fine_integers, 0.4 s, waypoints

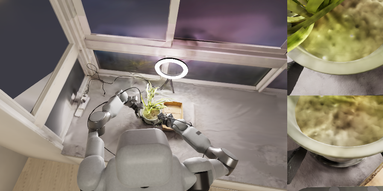R 524 -121 70, 54 46 -70, 66 -75 1, 100. L 574 -33 70, -10 -56 -82, -98 19 -1, 100. Camera -95 -1 1406, 54 -2 -84, -5 -100 -1
52407,-12057,7046,-25057,-9468,-10520,10040,57412,-3330,6985,16677,-20266,5353,10040

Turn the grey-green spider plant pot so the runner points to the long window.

50856,-12976,7546,-24754,-9396,-10666,10040,57492,-1833,7485,16365,-20232,5353,10040
